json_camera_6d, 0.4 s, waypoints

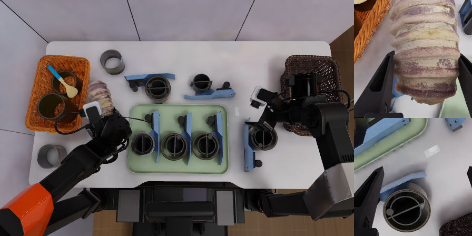R 245 -22 700, -42 -6 91, 49 -86 16, 85. L -240 -19 725, -28 -59 76, 94 -34 9, 59. Camera 847, -1 -20 -98
{"right": {"position": [0.245, -0.022, 0.700], "rotation": [-0.767, -0.512, -0.386, 0.489, -0.857, 0.165], "gripper": 0.085}, "left": {"position": [-0.240, -0.019, 0.725], "rotation": [-0.203, -0.735, -0.647, 0.938, -0.335, 0.086], "gripper": 0.059}}

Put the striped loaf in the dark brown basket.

{"right": {"position": [0.164, 0.012, 0.685], "rotation": [-0.886, -0.209, -0.414, 0.142, -0.972, 0.187], "gripper": 0.091}, "left": {"position": [-0.164, -0.003, 0.724], "rotation": [0.096, -0.753, -0.651, 0.988, 0.150, -0.028], "gripper": 0.018}}
